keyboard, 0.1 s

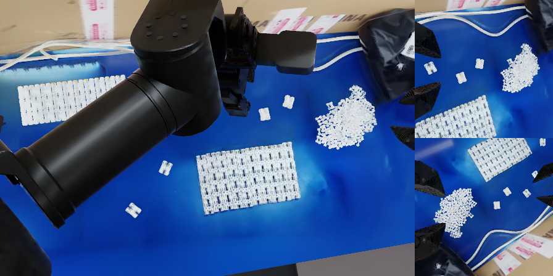R 449 710 145, -32 94 14, 39 0 92, 43. L 215 782 191, 45 89 -7, -15 0 -99, 39. Camera 851, 18 97 14, 98 -19 0

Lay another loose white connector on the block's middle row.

R> z2 L> d9 f3 w1 e1
